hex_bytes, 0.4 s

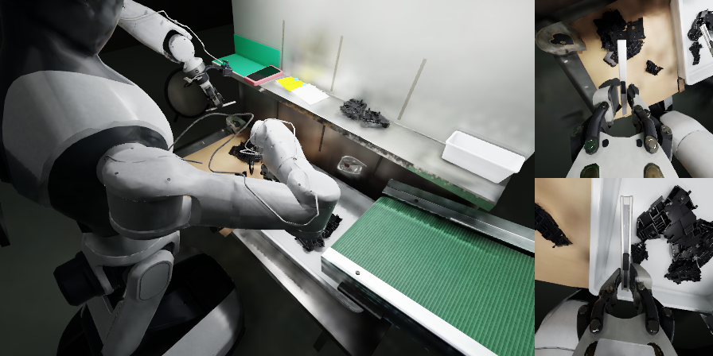R 25 683 633, 7 99 12, 89 -1 -46, 14. L -202 519 942, 41 91 4, 40 -14 -91, 11. Camera 803, 0 71 70, 100 0 0

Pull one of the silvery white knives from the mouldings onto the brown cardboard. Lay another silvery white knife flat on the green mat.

9276A282580988F80FFFF8C179A5C788986E573FFF
